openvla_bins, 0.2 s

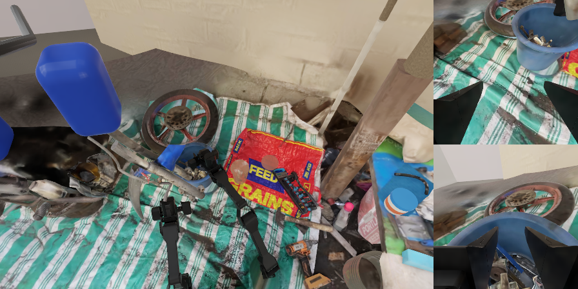R -112 52 1506, -53 -48 70, 85 -34 41, 38. L -227 306 1317, -14 -22 96, 98 -16 11, 86. Camera 1518, 0 -59 -81

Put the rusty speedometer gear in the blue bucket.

158 122 106 123 136 123 114 128 128 128 128 128 128 255
